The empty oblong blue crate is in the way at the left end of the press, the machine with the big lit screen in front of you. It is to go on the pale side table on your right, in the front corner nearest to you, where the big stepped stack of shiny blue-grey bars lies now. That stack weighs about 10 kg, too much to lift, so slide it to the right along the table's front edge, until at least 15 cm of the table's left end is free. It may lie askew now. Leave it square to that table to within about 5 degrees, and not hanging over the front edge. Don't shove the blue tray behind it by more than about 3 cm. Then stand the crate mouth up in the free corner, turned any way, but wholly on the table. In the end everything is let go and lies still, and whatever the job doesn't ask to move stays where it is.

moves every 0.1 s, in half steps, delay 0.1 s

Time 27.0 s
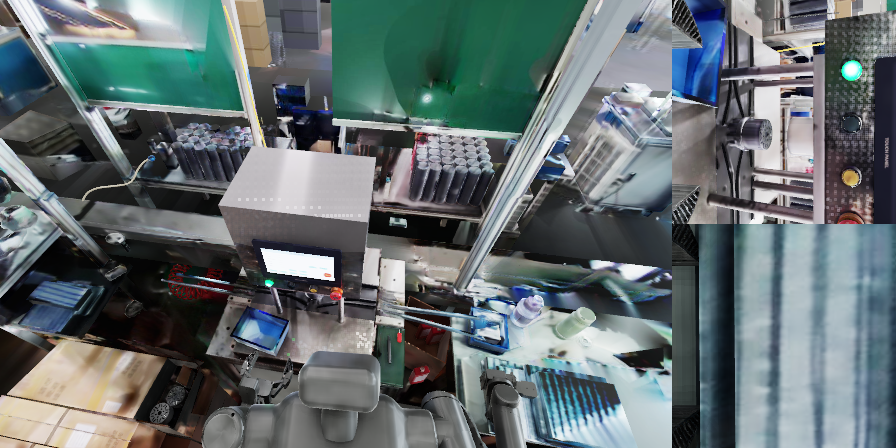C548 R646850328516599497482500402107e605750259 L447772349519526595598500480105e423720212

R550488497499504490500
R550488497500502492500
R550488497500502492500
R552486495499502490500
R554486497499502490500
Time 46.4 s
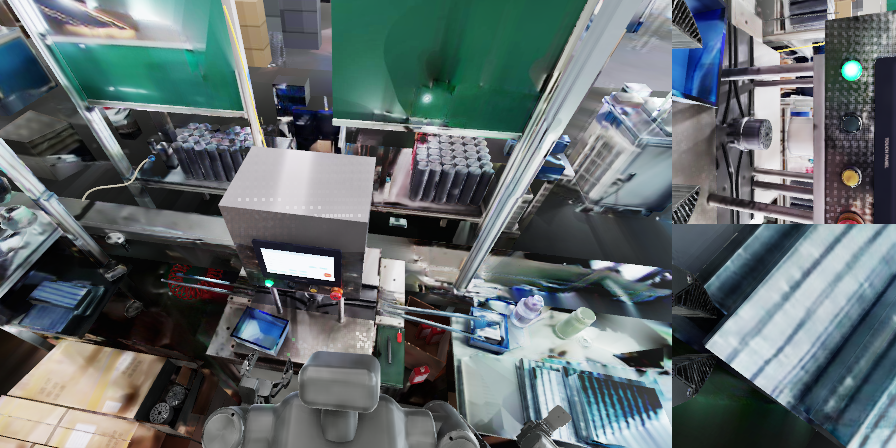C548 R684842298555583513546483413031e613729240 L447772349519526595598500480105e423720212

R502498504
R502498504
R508494502
R512490501500496500500
R516488499498498496500
R520488499
R518490501
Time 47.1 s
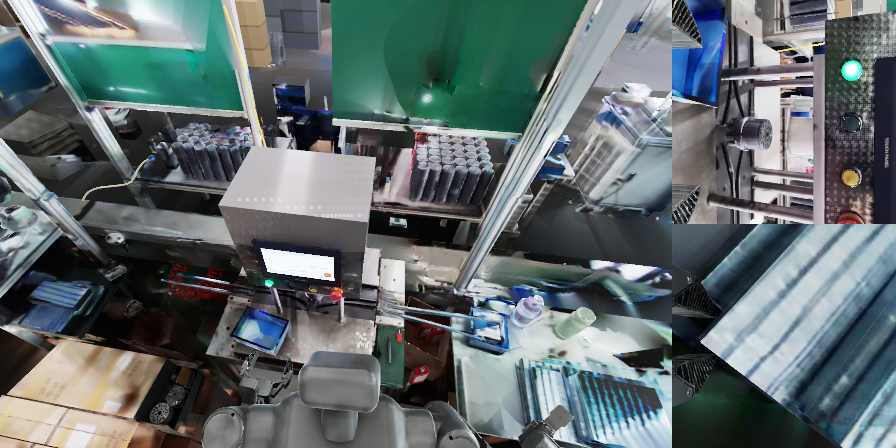C548 R685842298555583513547483413031e613729240 L447772349519526595598500480105e423720212

R520488501500500494500
R522486499500502492500
R524486499500502492500
R526484499500502492500
R528484500500502492500
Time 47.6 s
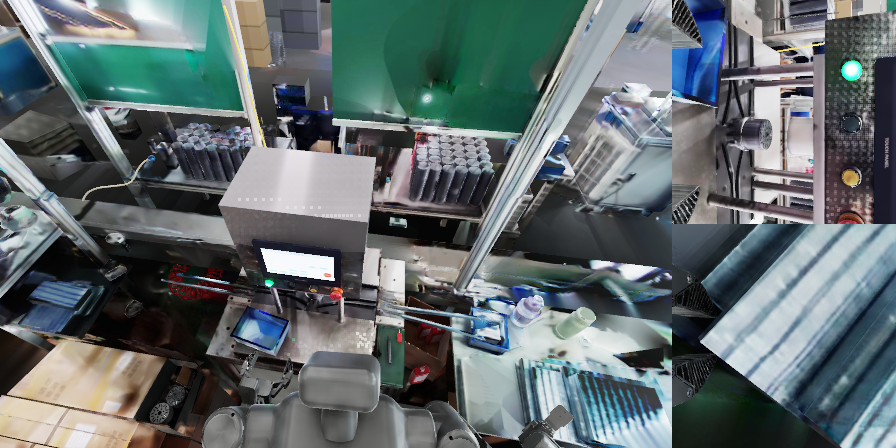C548 R685842298555583513547483413031e613729240 L447772349519526595598500480105e423720212

R528484498500502492500
R530484498500500492500
R534484496501500490500
R534484496501500490500
R536484496501502490500
R536482494500502492500
R538482494501502490500
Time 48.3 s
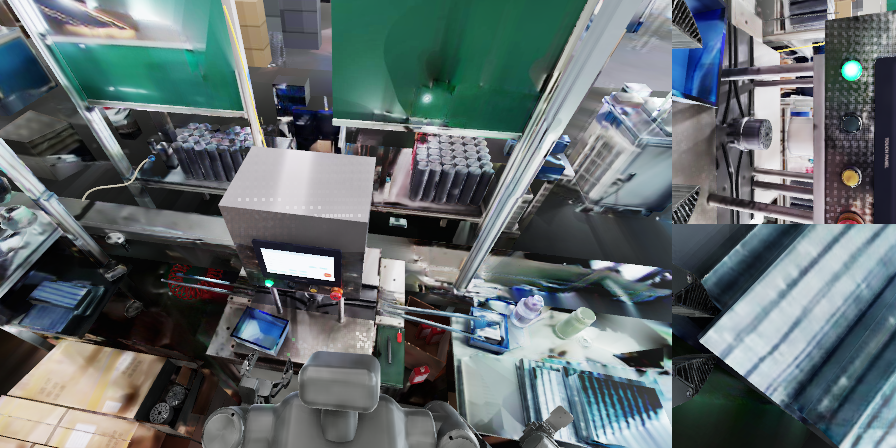C548 R685842298555582514548483414031e613729240 L447772349519526595598500480105e423720212

R540482494499502490500
R541480492499502490500
R540480494499500490500
R538480494501500490500
R540480494501502490500
